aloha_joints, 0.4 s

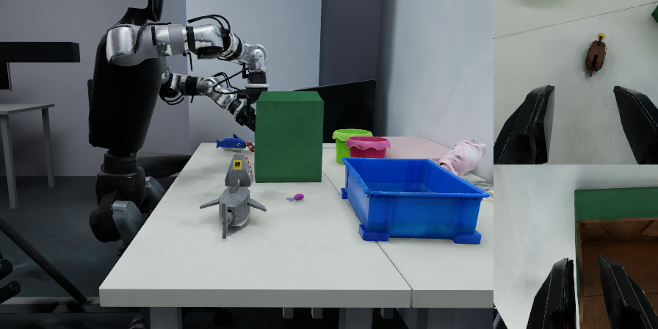R joints -110 -13 90 30 26 64 74, 306 6 143, 0 -6 -100, 100 4 0, 21. L joints -12 62 -5 -11 -60 35 -2, 328 233 96, 77 -22 -60, -28 -96 -1, 48. Camera 307 -1138 272, -2 98 -20, 100 2 0
[-0.202, 1.089, -0.093, -0.184, -1.041, 0.617, -0.027, 0.59, -1.927, -0.222, 1.564, 0.522, 0.458, 1.112, 1.284, 0.26]

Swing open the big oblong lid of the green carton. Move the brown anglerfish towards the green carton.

[-0.745, 0.914, -0.508, 0.418, -0.693, 0.569, -0.491, 0.59, -2.016, -0.402, 1.392, 0.079, 0.562, 1.439, 1.228, 0.27]
